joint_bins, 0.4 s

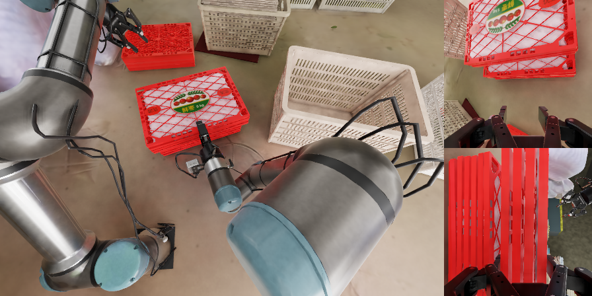R joints 127 -61 138 -240 -109 95, 425 82 180, 92 29 -26, 25 8 96, 70. L joints 91 -51 47 -86 -121 -13, 756 310 298, 1 -51 -86, -26 83 -50, 55. Camera 103 24 749, 39 -3 -92, -5 -100 2

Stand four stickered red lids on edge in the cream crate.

113 108 122 158 141 123 87 128 128 128 128 128 128 159
